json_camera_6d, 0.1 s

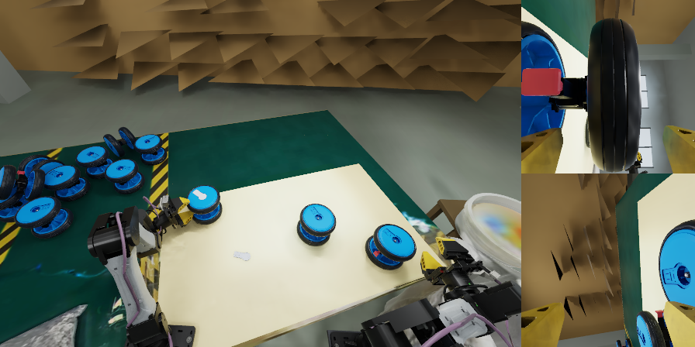R 523 226 649, 0 -62 79, -5 79 62, 72. L -293 139 878, 79 -44 42, 0 -69 -72, 72. Camera 842, 2 -68 -73
{"right": {"position": [0.523, 0.226, 0.649], "rotation": [0.999, 0.037, 0.031, -0.048, 0.786, 0.616], "gripper": 0.072}, "left": {"position": [-0.293, 0.139, 0.878], "rotation": [-0.608, -0.576, 0.546, 0.005, -0.690, -0.723], "gripper": 0.072}}

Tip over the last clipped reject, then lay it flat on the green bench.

{"right": {"position": [0.523, 0.226, 0.649], "rotation": [0.999, 0.037, 0.030, -0.048, 0.787, 0.616], "gripper": 0.072}, "left": {"position": [-0.293, 0.139, 0.878], "rotation": [-0.608, -0.576, 0.546, 0.005, -0.690, -0.723], "gripper": 0.068}}
